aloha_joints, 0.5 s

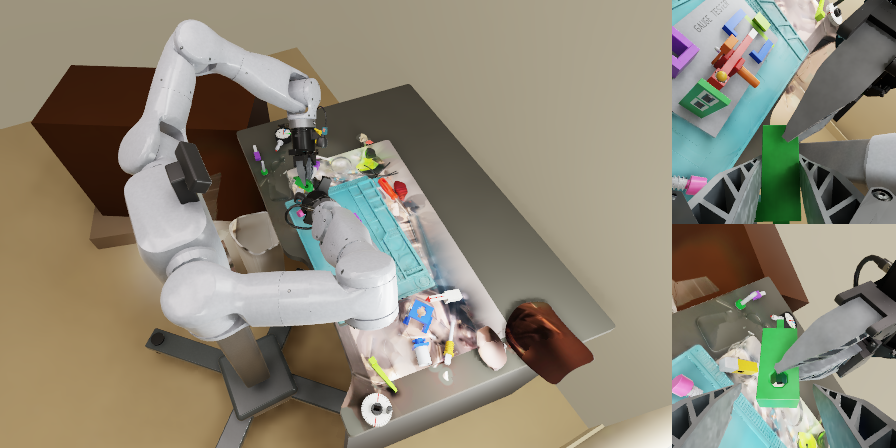R joints 10 -63 -39 -109 28 -8 -8, 346 154 189, 12 91 -41, 58 27 77, 47. L joints -35 -41 68 -89 -91 30 -66, 342 184 187, -27 -66 -70, -65 -41 64, 22. Camera 68 -577 1118, 26 51 -82, 89 -45 0
[-0.614, -0.721, 1.189, -1.554, -1.594, 0.524, -1.154, 0.26, 0.171, -1.094, -0.684, -1.904, 0.493, -0.148, -0.143, 0.56]

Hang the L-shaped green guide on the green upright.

[-0.614, -0.721, 1.189, -1.554, -1.594, 0.524, -1.154, 0.08, 0.152, -1.126, -0.674, -1.877, 0.500, -0.140, -0.149, 0.51]
